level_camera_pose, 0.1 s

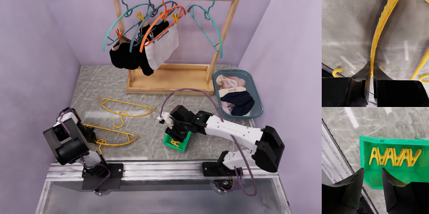R 84 841 341, -44 88 15, 37 2 93, 35. L -366 936 347, 1 100 -1, 33 1 94, 5. Camera 954, 1 85 52, 100 -1 0
R521710335456588515537502593035 L408734337501600499533501594005

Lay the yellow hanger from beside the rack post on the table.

R520712336454588515536502593035 L408734337501600499532501595028
